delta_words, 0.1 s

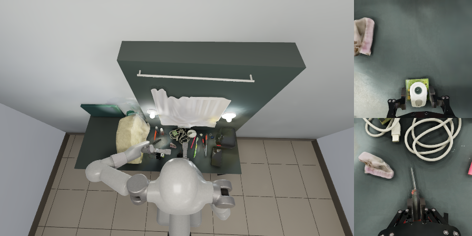R 19 1313 243, -13 83 54, 99 14 1, 13. L -161 1314 232, 31 95 0, -3 0 -100, 39. Camera 1332, -1 91 41, 100 1 0

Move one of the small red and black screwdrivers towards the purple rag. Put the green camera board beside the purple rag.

R tipaway 0 close 13 L right 0 tipaway 0 close 39
